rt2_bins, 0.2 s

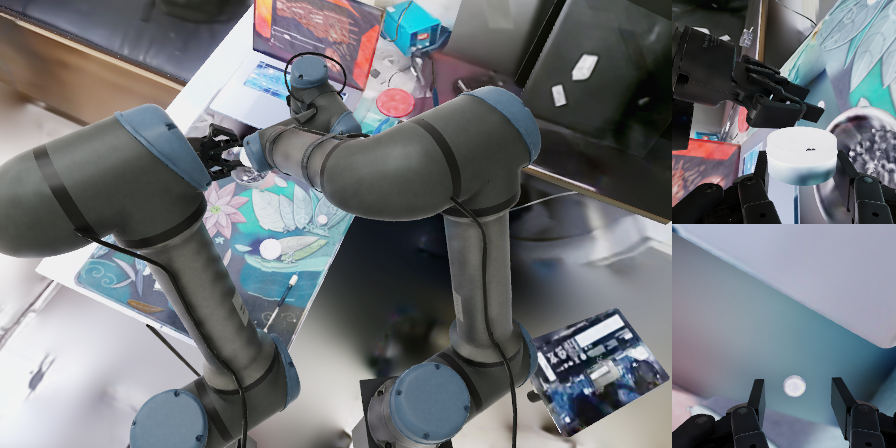R 619 -58 23, 2 1 -100, 0 -100 -1, 47. L 603 86 97, 22 -90 -37, -43 25 -87, 46. Camera -91 1 1000, 47 -10 -87, -11 -99 5

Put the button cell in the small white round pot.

0 128 128 128 128 128 128 115 128 128 128 153 56 91 237
